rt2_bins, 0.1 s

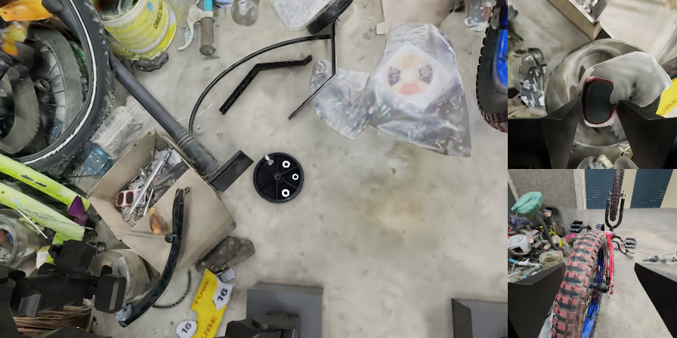R 360 -187 548, 98 2 -21, 1 -100 -2, 86. L 61 557 114, -1 -6 -100, -8 -100 6, 39. Camera 179 96 743, 18 24 -95, 4 -97 -23

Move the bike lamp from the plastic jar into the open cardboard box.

0 128 128 128 128 128 128 1 128 128 133 128 128 128 154
